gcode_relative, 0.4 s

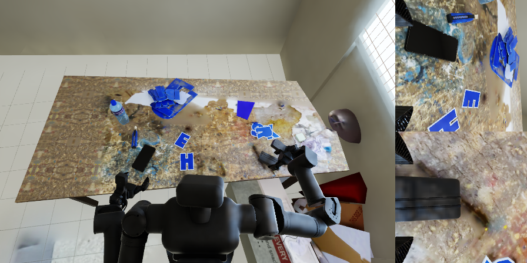R 387 -449 30, 17 29 -94, 86 -51 0, 98. L 255 340 154, 76 -20 -61, -24 -97 2, 105. Camera -82 0 1311, 47 1 -88, 1 -100 -1

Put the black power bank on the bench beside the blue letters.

T1 G91 G1 X0.2 Y3.4 Z-7.9 A0.0 B0.0 C0.0 S97.7
